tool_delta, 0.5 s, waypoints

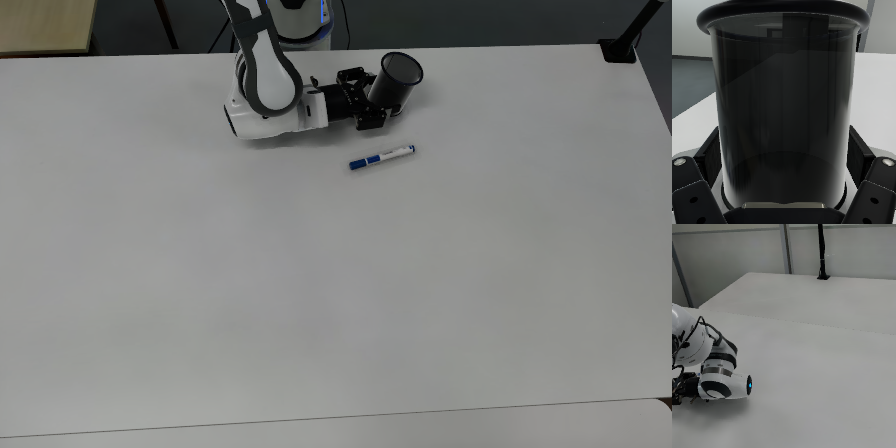R 139 812 687, 94 11 31, 31 0 -95, 82. Camera 858, 2 91 42, 100 -2 0

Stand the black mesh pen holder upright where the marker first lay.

R490499501500501499460
